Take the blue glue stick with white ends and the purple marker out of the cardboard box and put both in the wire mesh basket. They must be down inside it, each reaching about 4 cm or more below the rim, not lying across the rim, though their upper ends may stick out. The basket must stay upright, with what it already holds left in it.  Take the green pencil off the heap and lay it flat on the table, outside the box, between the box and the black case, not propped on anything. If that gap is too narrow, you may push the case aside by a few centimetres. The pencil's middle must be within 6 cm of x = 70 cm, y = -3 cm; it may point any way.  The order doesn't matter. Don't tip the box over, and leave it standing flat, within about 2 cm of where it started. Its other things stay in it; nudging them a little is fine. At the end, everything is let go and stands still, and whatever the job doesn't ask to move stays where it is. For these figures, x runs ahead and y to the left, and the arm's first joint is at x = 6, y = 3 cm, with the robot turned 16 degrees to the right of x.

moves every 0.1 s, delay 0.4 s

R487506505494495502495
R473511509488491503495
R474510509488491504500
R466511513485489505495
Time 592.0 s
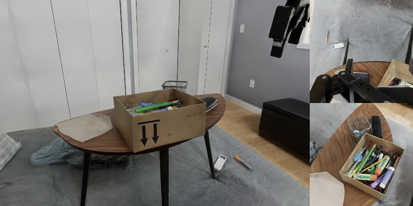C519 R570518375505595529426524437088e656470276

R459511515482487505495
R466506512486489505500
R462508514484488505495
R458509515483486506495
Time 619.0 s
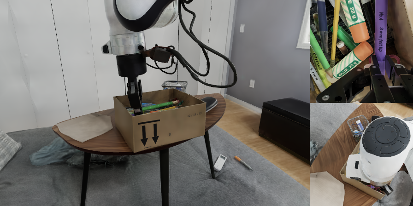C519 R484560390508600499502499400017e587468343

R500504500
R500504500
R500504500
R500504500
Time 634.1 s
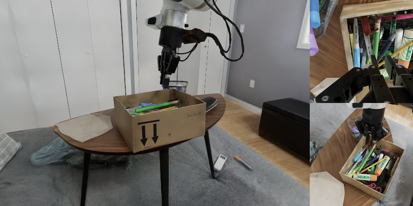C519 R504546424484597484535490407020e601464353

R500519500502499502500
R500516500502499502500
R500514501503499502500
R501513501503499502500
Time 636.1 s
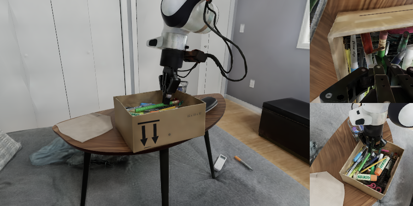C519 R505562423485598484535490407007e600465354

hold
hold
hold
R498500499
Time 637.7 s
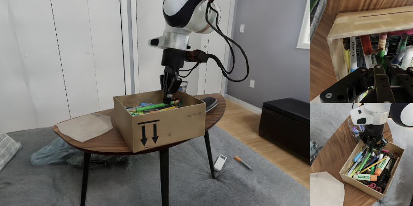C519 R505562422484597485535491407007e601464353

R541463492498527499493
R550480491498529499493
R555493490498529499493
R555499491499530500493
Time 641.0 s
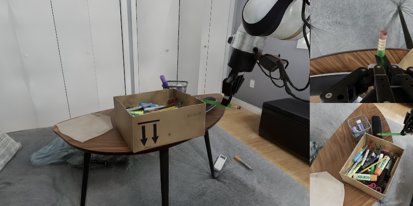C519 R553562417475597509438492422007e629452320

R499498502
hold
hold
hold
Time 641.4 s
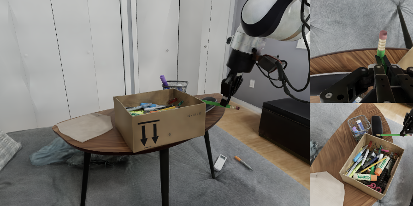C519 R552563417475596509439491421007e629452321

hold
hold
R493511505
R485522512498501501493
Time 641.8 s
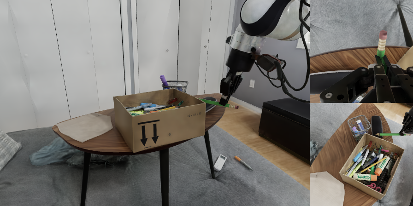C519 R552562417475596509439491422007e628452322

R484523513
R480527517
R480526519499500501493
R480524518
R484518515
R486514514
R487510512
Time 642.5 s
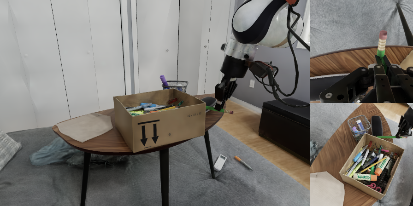C519 R548568420475596507438489423007e624452328

R488508511
R490506509501499502493
R491506508
R491506507
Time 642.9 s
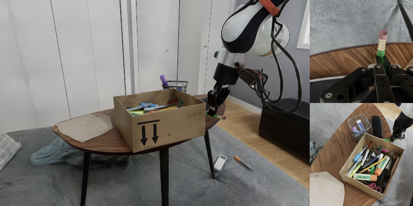C519 R544574423475597506437488423007e619454335

R491506508
R491506508502498501493
R492505506502498501493
R494503504
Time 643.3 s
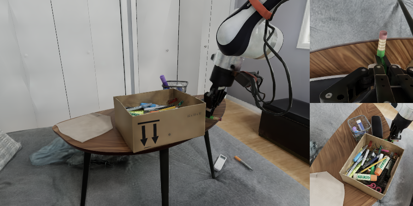C519 R541576425474596505437487424007e617455338

R496501503
R497500502
R497499502
R498500502
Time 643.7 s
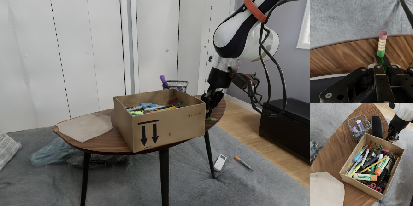C519 R540578427474596505437487424007e616455340

R498500501
hold
hold
hold
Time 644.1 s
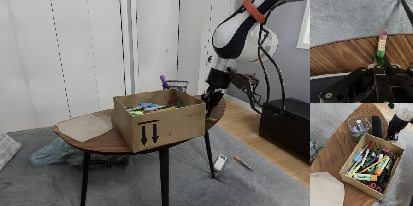C519 R539578427474596506437487423007e615456341

hold
R502500500
R502500500
hold
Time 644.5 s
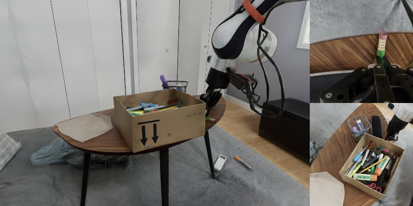C519 R538578427473596507438488422007e615456341

hold
hold
hold
R501500499500500500514
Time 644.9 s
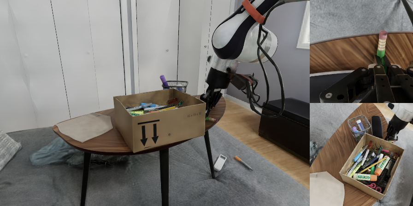C519 R539578428473596507438488422007e615456341

R501500499500500500511
R501500499500500500511
hold
hold
hold
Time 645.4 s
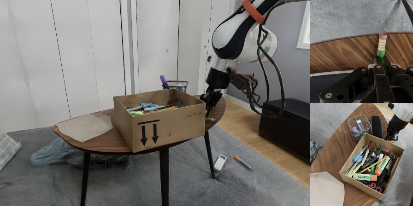C519 R539578428473596507438488422011e615456341

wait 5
R505481498
R510462497
R512441496
R513427493
R512422493499500498505
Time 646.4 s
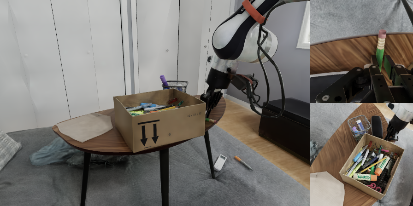C519 R539578428473596507438488422018e616455340

R511423494499500497505
R509440496498501497525
R508456499498502496522
R508470501498502496540
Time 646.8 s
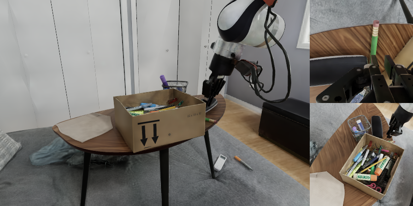C519 R540563427470595507439487422018e621453334

R508476503498502496531
R507477503498502496540
R508474503498502496534
R508480503498503496525
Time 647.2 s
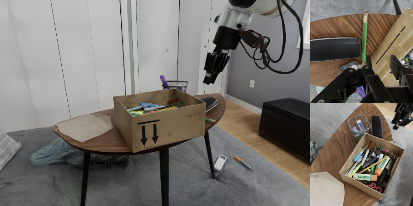C519 R541545425469595508440487421040e626452325

R508487503498503496516
R508494503498503495506
R508497503498503495500
R507498503498503495500
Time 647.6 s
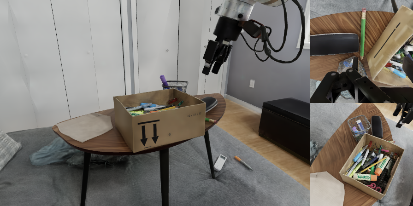C519 R541538425469595507441487421077e627452323

R506498503498502496500
R504498503499502497500
R502499503
R500501502
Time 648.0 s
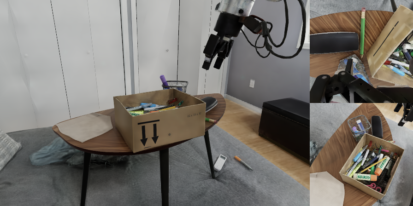C519 R541536425470595507440487421088e628452323

R498502501
R497502500
R497501500
hold
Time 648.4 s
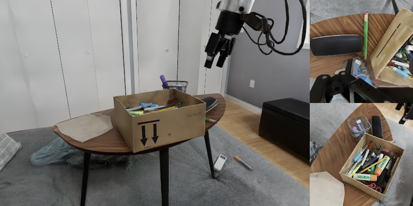C519 R544535426473596507438488422087e628452323

hold
hold
hold
hold
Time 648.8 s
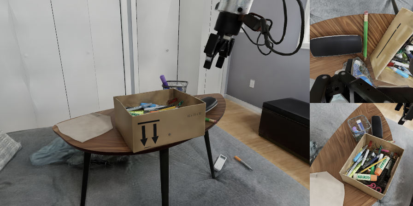C519 R543536426473596506438488422087e627452324

hold
hold
hold
hold
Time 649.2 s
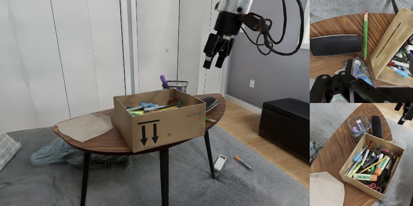C519 R543536426473596506438488422087e627452324

hold
hold
hold
hold
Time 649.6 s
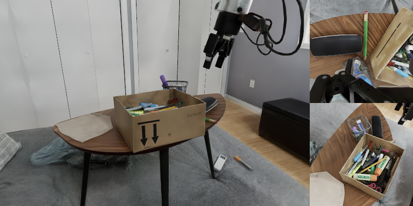C519 R543536426473596506438488422087e627452324

hold
hold
hold
hold
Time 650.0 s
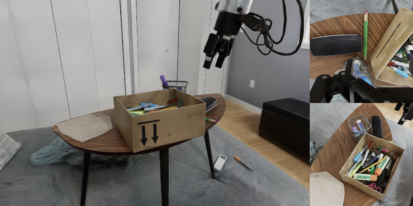C519 R543536426473596506438488422087e627452324

done
